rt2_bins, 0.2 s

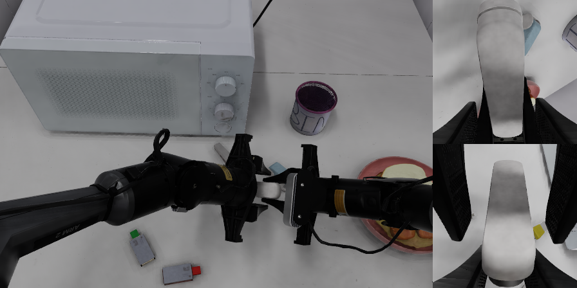R 312 -102 108, 38 69 -62, 89 -9 45, 29. L 297 -79 142, 33 -59 -74, 88 -9 47, 49. Camera 5 6 708, 56 -1 -83, 1 -100 2

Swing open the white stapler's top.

0 128 128 128 128 128 128 216 128 128 128 128 128 128 136
